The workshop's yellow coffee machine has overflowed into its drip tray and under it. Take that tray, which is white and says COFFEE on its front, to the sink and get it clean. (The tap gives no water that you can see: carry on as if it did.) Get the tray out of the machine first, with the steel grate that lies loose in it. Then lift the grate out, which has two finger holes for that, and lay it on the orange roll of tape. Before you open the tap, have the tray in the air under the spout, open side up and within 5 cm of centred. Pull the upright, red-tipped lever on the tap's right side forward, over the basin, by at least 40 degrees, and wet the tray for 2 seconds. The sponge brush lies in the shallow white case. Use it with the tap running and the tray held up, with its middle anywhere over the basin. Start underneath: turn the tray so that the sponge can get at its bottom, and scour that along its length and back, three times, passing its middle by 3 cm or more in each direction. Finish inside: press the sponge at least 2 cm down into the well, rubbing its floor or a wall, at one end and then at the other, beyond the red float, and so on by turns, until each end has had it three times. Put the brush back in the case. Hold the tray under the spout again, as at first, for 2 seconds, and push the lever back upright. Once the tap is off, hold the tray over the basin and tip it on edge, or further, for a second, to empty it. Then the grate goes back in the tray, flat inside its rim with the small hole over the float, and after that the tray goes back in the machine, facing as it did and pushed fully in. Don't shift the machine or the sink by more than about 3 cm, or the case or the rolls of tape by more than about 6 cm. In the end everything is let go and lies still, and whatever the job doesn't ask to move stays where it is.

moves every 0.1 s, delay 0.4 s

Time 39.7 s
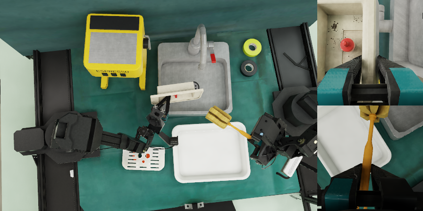C580 R568753262460589521560508579012 L506770308554502584503600496020

R440499524504534497490 L505498493
R459497536504529496490 L504498495
R479494531503519498490 L503499497
R491494522503511500490
R497494513502506501490
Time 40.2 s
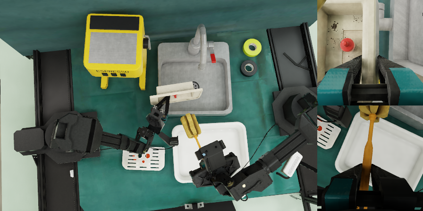C580 R531754248482590539594503535012 L506770307553502585503600496020

R499494510502505502490
R499495511502505501490
R499494511502504502490
R499495510502503502490
R499496507
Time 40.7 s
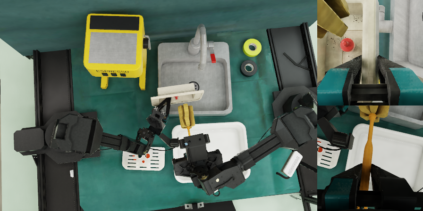C580 R523755255494590543598499518011 L507770306554501584503600496020

R500496506
R501497505
R501497503
R501497501
R501496500
